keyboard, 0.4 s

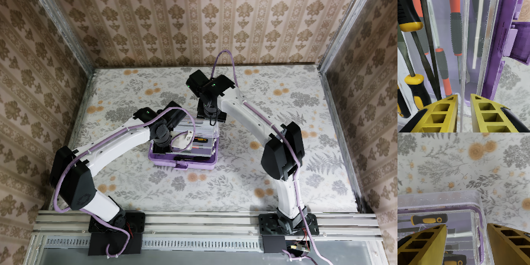R 12 780 499, -1 96 29, 98 6 -17, 45. L -156 823 408, -2 98 22, -5 22 -98, 11. Camera 954, -4 87 49, 100 5 0

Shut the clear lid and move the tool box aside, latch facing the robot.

R> f1 x16 L> r19 s4
